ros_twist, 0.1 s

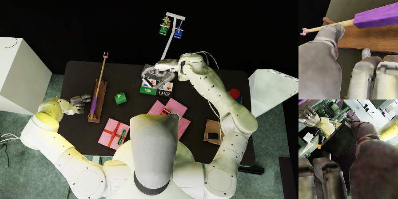R 453 25 327, -57 63 -53, -75 -65 3, 56, tips -37 -64 203, -35 -129 203, -15 -76 100, 4 -80 92, 22 -87 79. L 453 394 62, 43 -87 -23, -8 22 -97, 48, tips -39 77 197, -37 134 197, -12 79 98, 5 80 91, 25 86 80. Camera 5 4 1310, 34 2 -94, 4 -100 -1

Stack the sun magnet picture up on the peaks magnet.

right_twist: {linear: {x: -0.004, y: 0.005, z: 0.020}, angular: {x: 0.04, y: 0.05, z: 0.01}}
right_gripper: {position: 0.013}
right_thumb: {thumb_x: 0.000, thumb_y: 0.000, thumb_z: 0.000}
right_index: {index_x: 0.000, index_y: 0.000, index_z: 0.000}
right_middle: {middle_x: 0.000, middle_y: 0.000, middle_z: 0.000}
right_ring: {ring_x: 0.000, ring_y: 0.000, ring_z: 0.000}
right_little: {little_x: 0.000, little_y: 0.000, little_z: 0.000}
left_twist: {linear: {x: 0.000, y: 0.000, z: 0.000}, angular: {x: 0.00, y: 0.00, z: 0.00}}
left_gripper: {position: 0.050}
left_thumb: {thumb_x: 0.000, thumb_y: 0.000, thumb_z: 0.000}
left_index: {index_x: 0.000, index_y: 0.000, index_z: 0.000}
left_middle: {middle_x: 0.000, middle_y: 0.000, middle_z: 0.000}
left_ring: {ring_x: 0.000, ring_y: 0.000, ring_z: 0.000}
left_little: {little_x: 0.000, little_y: 0.000, little_z: 0.000}
